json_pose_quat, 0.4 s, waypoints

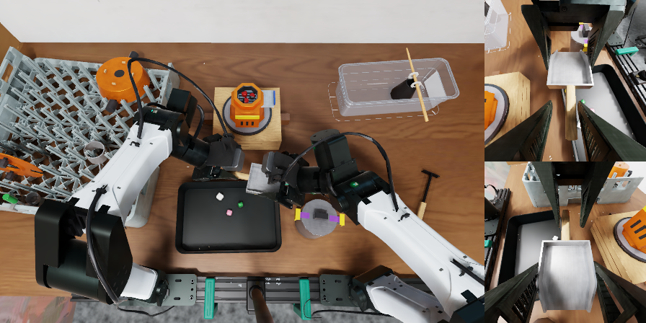R 247 -19 134, 16 77 -62, 98 -20 1, 70. L 268 57 143, -15 -73 -66, -98 21 0, 34. Camera 64 35 789, 33 1 -94, 1 -100 0
{"right": {"position": [0.247, -0.019, 0.134], "rotation": [0.273, -0.696, -0.570, -0.340], "gripper": 0.070}, "left": {"position": [0.268, 0.057, 0.143], "rotation": [0.318, 0.574, -0.709, 0.260], "gripper": 0.034}}

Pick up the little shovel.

{"right": {"rotation": [0.273, -0.696, -0.571, -0.339], "gripper": 0.029}, "left": {"position": [0.259, 0.049, 0.138], "rotation": [0.319, 0.575, -0.706, 0.262]}}
